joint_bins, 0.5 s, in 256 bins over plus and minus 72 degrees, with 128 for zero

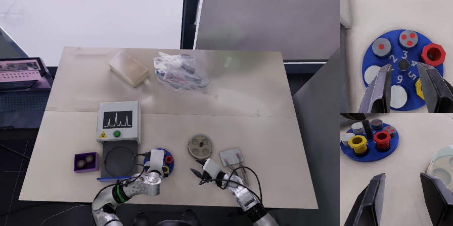R joints -14 -60 26 -18 48 17 27, 287 -90 59, 49 76 -43, 84 -55 -1, 38. L joints -44 39 -38 -31 -112 36 91, 297 63 67, 65 -4 -76, -6 -100 0, 28. Camera 78 15 985, 43 0 -90, 2 -100 0

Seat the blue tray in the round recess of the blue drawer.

128 128 128 128 128 128 128 118 132 127 126 133 137 129 119 72
